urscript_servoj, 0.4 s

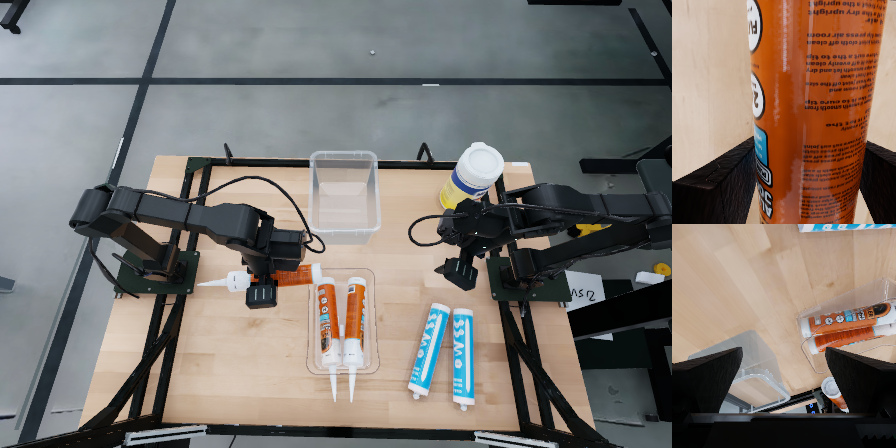R joints 3 65 68 -69 1 25, -4 -217 219, -1 41 -91, -92 36 17, 79. L joints -3 90 75 -70 8 -10, -46 175 145, -16 -5 -99, -98 -10 17, 46. Camera -243 14 920, 40 1 -92, 2 -100 0
servoj([0.0442, 1.1282, 1.1823, -1.2042, 0.0209, 0.4331]) # right
rq_move(3) # right
servoj([-0.0569, 1.5785, 1.3012, -1.2302, 0.1418, -0.1800]) # left
rq_move(107) # left

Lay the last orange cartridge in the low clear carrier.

rq_move(0) # right
servoj([-0.2082, 1.7885, 1.6365, -1.3014, 0.1426, 0.2699]) # left
rq_move(174) # left
